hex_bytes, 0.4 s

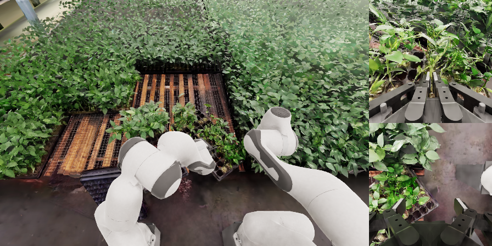R 360 808 432, 1 100 0, 1 0 -100, 85. L 201 988 569, 71 49 51, 61 -7 -79, 4. Camera 1107, 0 79 62, 100 -1 0

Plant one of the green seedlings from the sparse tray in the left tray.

80080080080080080000484581D5C87FD8047FFF27
